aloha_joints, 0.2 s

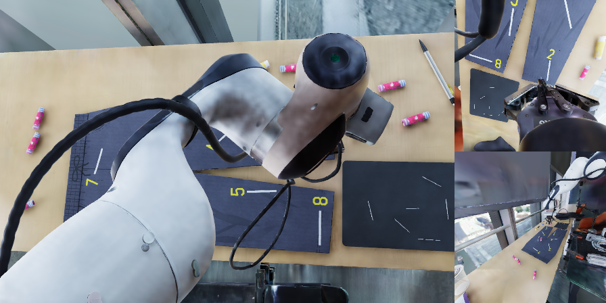R joints 9 48 -33 -96 34 135 32, 641 -224 61, 2 -1 -100, 95 32 1, 1. Camera 454 -191 850, 17 18 -97, 5 -98 -17
[0.162, 0.838, -0.573, -1.669, 0.597, 2.354, 0.561, 0.01]

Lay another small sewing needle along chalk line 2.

[0.167, 0.913, -0.554, -1.592, 0.609, 2.333, 0.645, 0.00]
